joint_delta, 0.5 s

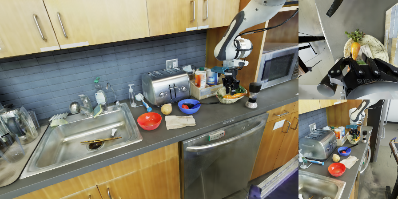R joints -10 29 -13 -113 9 134 80, 529 -227 71, -13 6 -99, 93 -33 -14, 44. Camera -24 598 493, 83 -37 -42, -46 -88 -12

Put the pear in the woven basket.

R580395547415458551435510
